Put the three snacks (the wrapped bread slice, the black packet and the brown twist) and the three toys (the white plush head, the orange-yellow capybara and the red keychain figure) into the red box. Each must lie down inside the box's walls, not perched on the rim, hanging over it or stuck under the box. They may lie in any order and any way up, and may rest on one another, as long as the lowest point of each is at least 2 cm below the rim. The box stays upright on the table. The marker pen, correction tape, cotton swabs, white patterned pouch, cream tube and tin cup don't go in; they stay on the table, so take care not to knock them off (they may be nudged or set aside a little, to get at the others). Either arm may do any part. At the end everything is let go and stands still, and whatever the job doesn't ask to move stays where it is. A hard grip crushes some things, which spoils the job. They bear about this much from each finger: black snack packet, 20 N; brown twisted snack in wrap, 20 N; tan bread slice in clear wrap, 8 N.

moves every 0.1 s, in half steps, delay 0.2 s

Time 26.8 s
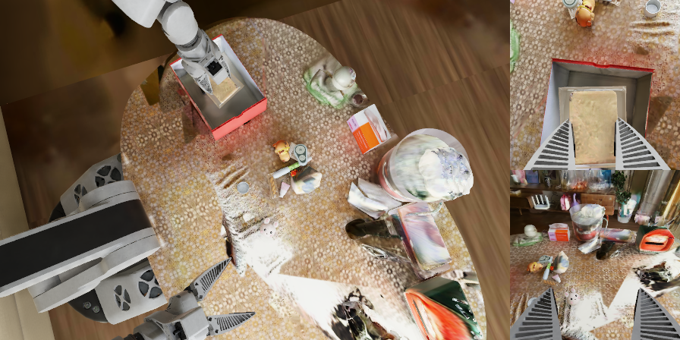C581 R496705217571563531542498409119e355652173 L478743356520598498426514434060e406594359

L505558506499500508500e540546473
L504572502497500510500e545560463
L506580495497500510500e546568455
L506582488496502508500e546574448
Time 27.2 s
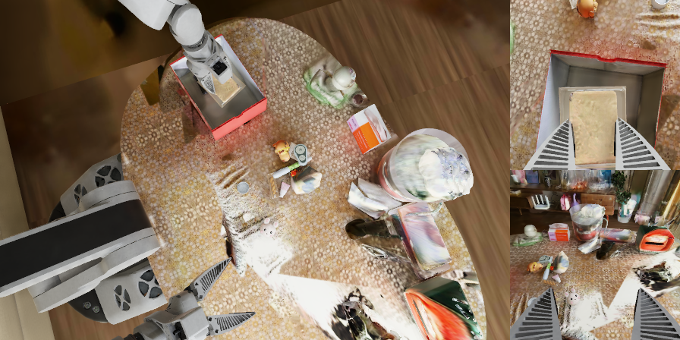C581 R496705217571563531542498409119e355652173 L479751359517599497427511432060e411600355

L502582476496504508500e541576444
L497576470496502508500e534576442
L495570464495502506500e527570442
L493558465494504505500e520562447
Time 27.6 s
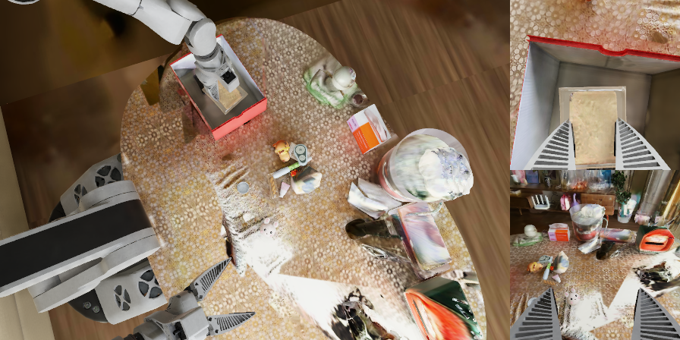C581 R496705217571563531542498409119e355652173 L480766358511599495427505432060e419613346

L495544466495502504500e513548458
L496528475e507530472
L498512484e503514488
L500504490
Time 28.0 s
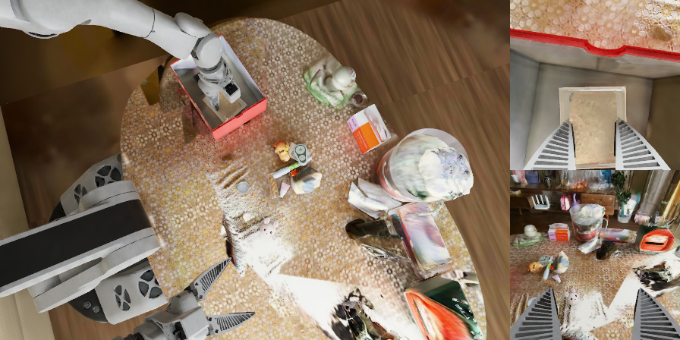C581 R496705217571563531542498409119e355652173 L479775353508599493426501433060e423623337

L499502496
L499502496
L499502496
L499502496
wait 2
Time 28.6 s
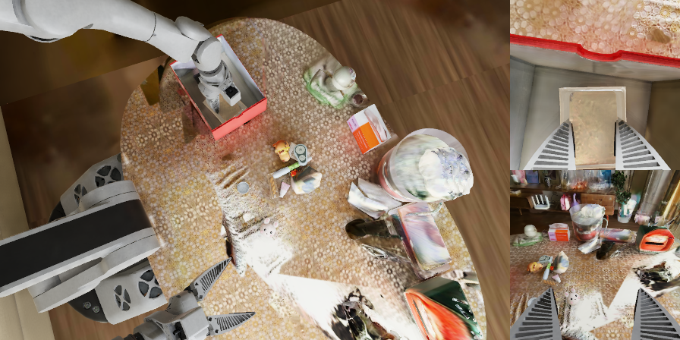C581 R496705217571563531542498409119e355652173 L480776352508599492426501433060e423624336

hold
L500500500498500501516
L500500500498500501516
L500500500500500500509
hold
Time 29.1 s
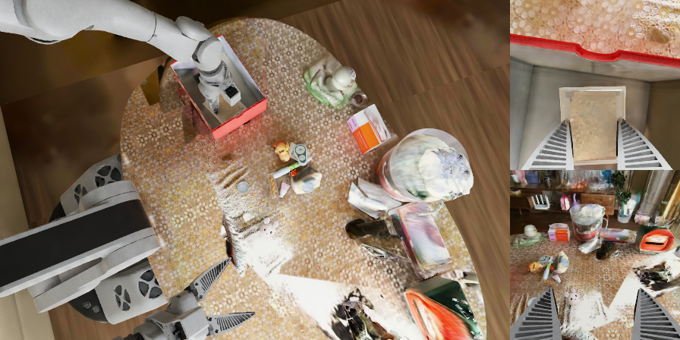C581 R496705217571563531542498409119e355652173 L479776352508599491426500433066e423625336

hold
L502498506
L502468503
L503440498
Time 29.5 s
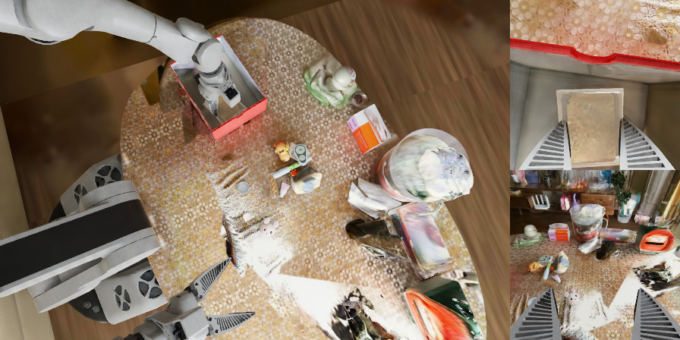C581 R496705217571563531542498409119e355652173 L479777351508599491426500433075e423624336

L516418495498494491500
L524412489498488484500
L527412482497486482500
L535412476497486482500
